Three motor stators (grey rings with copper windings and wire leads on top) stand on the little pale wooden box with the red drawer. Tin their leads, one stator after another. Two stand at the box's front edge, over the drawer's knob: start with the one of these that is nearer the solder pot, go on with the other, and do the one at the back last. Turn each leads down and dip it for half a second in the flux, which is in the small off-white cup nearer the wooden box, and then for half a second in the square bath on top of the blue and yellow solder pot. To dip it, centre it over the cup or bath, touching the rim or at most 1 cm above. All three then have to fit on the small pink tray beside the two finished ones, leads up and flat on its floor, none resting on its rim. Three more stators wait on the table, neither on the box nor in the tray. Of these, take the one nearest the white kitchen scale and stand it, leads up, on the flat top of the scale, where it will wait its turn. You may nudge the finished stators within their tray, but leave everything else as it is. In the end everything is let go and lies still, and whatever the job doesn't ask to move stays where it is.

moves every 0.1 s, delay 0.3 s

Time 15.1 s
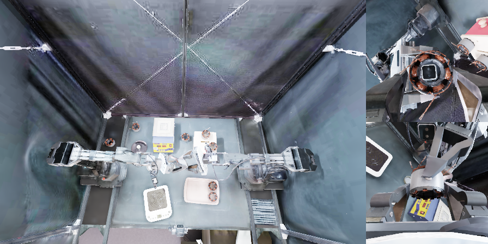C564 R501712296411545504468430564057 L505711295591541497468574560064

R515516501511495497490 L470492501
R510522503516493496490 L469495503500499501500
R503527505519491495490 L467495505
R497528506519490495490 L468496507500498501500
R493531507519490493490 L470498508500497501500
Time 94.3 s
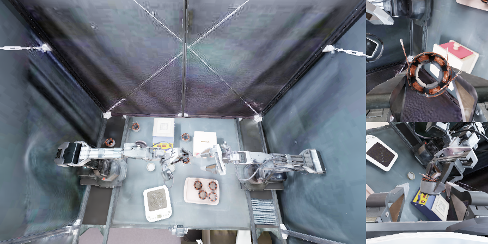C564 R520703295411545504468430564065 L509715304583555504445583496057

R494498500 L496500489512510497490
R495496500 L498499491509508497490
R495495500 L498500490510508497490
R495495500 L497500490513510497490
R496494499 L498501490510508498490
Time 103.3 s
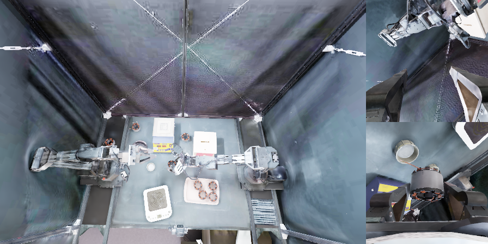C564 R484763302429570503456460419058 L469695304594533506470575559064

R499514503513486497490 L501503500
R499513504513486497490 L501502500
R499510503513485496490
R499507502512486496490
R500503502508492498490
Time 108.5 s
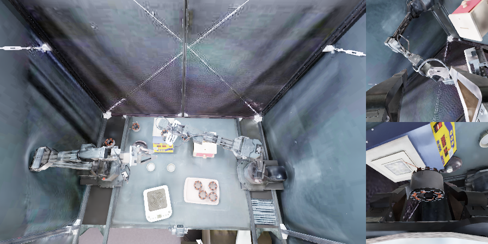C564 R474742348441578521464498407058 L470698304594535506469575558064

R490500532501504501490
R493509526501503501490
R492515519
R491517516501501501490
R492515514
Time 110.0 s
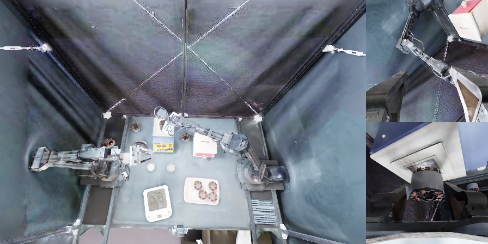C564 R469753368442577527455498411058 L470698304594535506469575558064

R498503501
R498504501
R498504501
R499504500
R499501501
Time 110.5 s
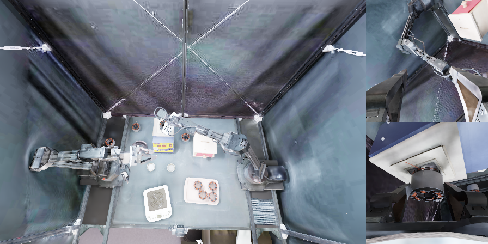C564 R469755368443577527455498411058 L470698304594535506469575558064

hold
hold
R499498501
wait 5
R500484499
R500469499
R500460500500501501490
R502454495496505505490
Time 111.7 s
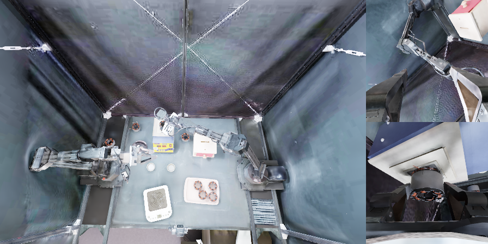C564 R469755369443578527455498411058 L470698304594535506469575558064

R505450492494510508490
R506452492494510509490
R509451484494510511490
R513453476492511512490
R514464475493509510490
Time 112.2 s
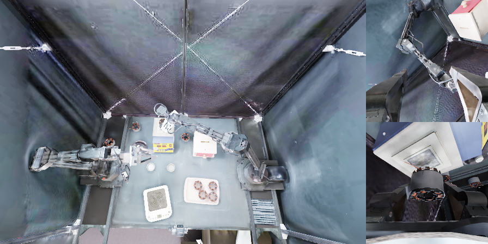C564 R470743368443578527447490416058 L470698304594535506469575558064

R515471467493508510490
R518477462491508510490
R516480466492507509490
R517481466491507509490
R520483464490507510490
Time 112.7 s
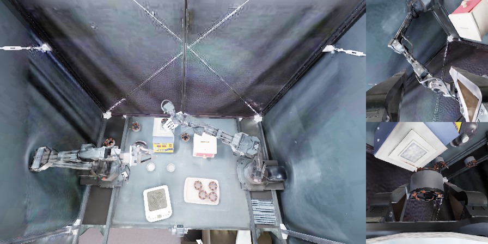C564 R475732360437573528436473427058 L470698304594535506469575558064

R519485468491506509490
R519484466491506509490
R520486463489507509490
R518487467491506508490
R518488466490505508490
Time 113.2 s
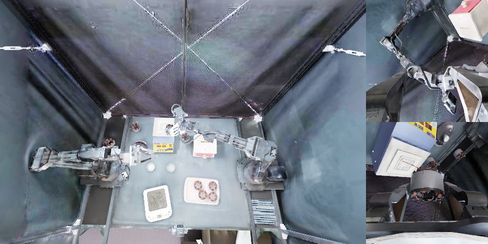C564 R483725346431568526433453443058 L470698304594535506469575558064

R520488465489506508490
R518490469490505507490
R518491467489504508490
R520492465487505508490
R518494470489504506490
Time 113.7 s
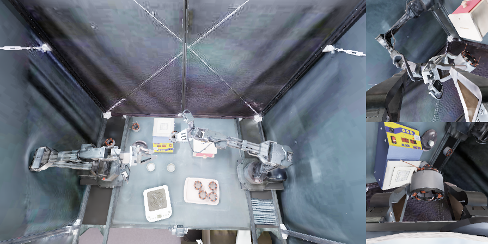C564 R491719333425562523434435461058 L470698304594535506469575558064

R518493468488504507490 L509503501
R518494466485506508490 L518508502
R518494467482507509490 L524510502
R516497468482506508490 L526510502
R514500474482507507490 L524506502
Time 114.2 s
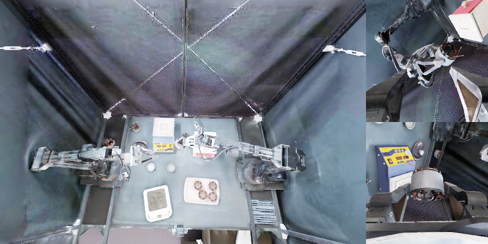C564 R498714322420557519440423480058 L471699304594535505469575558064

R512501476482507507490 L522503503
R508502478482506507490 L519500502
R506503480482506507490 L517500502
R501506484481507506490 L514499502
R498508486482506505490 L512498502
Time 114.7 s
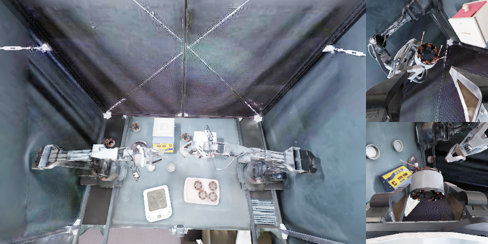C564 R504709310414549514453413516058 L483705304593537505467575558064

R497510491489503503490 L508496502
R496510494489504503490 L507494502
R494511497486506504490 L507495502
R495512496489504502490 L505495502
R495514497488505502490 L505495502
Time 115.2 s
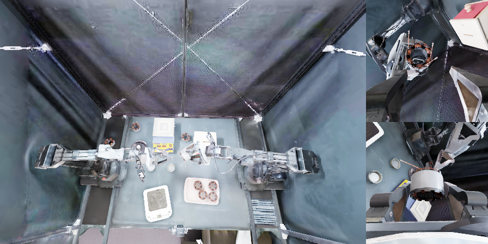C564 R504708306410543511465417543058 L487707304593537505467574558064

R494517497484506502490 L506494502
R493517497482507504490 L506495502
R493517497481507504490 L505495502
R495516496489504501490 L503494502
R497515497496501499490 L501493502
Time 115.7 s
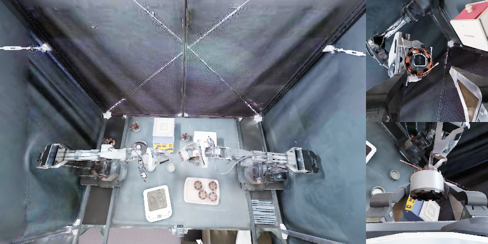C564 R502708306408537512480428566058 L490708304593537505467575558064

R498515496501499497490 L501492502
R498515497501498497490 L501493502
R498514496501498497490 L500493502
R498514497500499497490 L500495502
R499511498 L500496501
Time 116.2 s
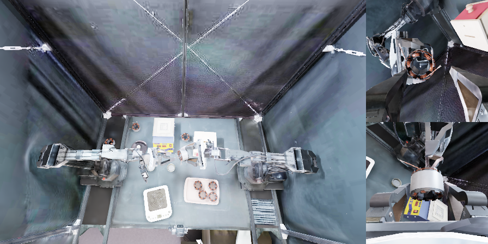C564 R501708307407534512485434573058 L490708304593536505468575558064

R500507498 L500496501
R500502498 L500498501
L499498501
R500502500
hold
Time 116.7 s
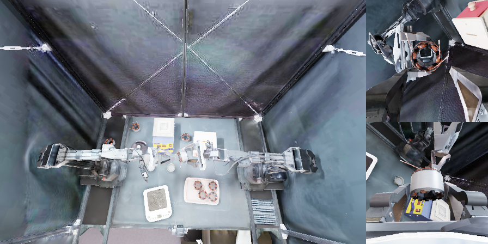C564 R501711306408537511483434573058 L491707305593535506468575558064

hold
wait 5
L510505501499500500500
L521509500
L530511501498500499500
L532512501
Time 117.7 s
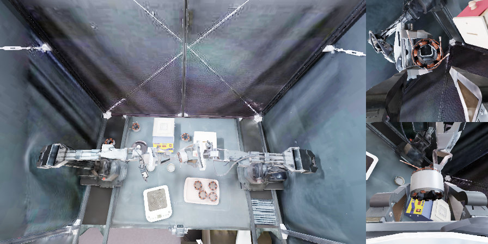C564 R501712306408537511483434573058 L491706305594535506468575558064

L526509501
L520506501
L512503500
L506502500
L503499500
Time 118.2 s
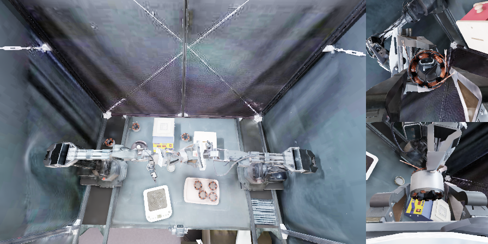C564 R501712305408537511482434573058 L502711305594535505469576557064

L502500500
hold
hold
L501500500500500500479
L501500500500500500479
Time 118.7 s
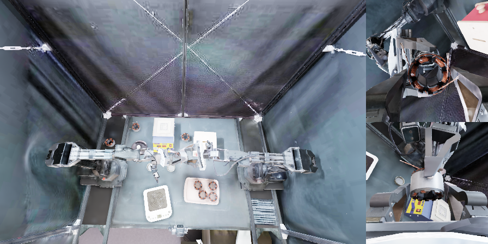C564 R501712305408537511482434573058 L503711305594535505469576557064

L501500500500500500487
L500499500500500500487
L500499500500499500487
R500499500500500500514
R500500499500500500509
R500500500500500500506
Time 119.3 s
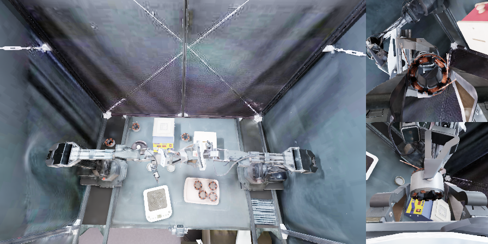C564 R501712305408537511482434573058 L504711305594535505469576557058

L500498499
L500498500
L500497499
R514495498 L492501499498499500490
R528489496 L485506499496498501490
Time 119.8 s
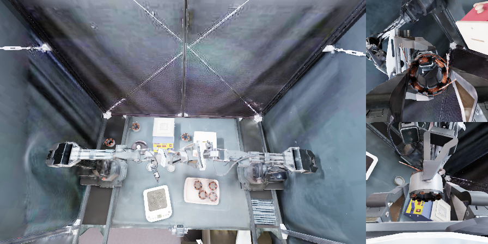C564 R501711306408537511483434573064 L504712305593535506468576557058

R532488496 L480508499496498502490
R534488495 L485513493493498504490
R536489494501499498500 L490516487488496506490
R533491494 L494516484488497507490
R533490493 L498517482489497508490
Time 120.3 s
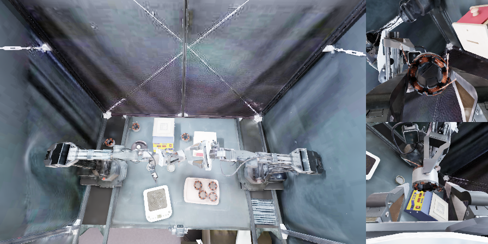C564 R509707305407536511483434573064 L500713306593537507465578551058

R534491492501498497500 L502516482488496508490
R529491491500498498500 L505513483489496507490
R530492491500498497500 L507512482489496507490
R532491489500497497500 L508514481488494509490
R527494491501498497500 L507512483490495508490
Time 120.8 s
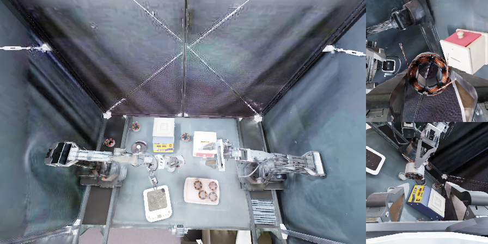C564 R524699302407536511482433572064 L499720300588547504454583532058

R527491491501498497500 L509512480488494508490
R528490490501497497500 L511513480486492509490
R528487491501497497500 L512516476484490511490
R525486491501497498500 L512516474484490512490
R521488492501497498500 L512516474485488512490
